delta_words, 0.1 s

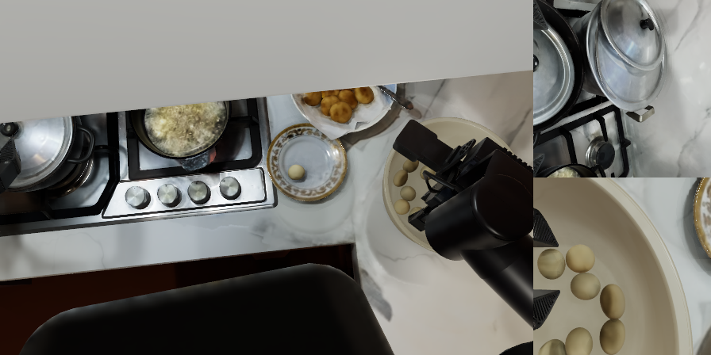R 286 833 116, -6 100 -8, 63 10 77, 41. L -398 615 195, 12 57 81, 99 0 -15, 103. Camera 874, 0 98 21, 100 0 0

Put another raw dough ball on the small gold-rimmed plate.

R left 2 down 5 near 3 tipaway 0 open 1
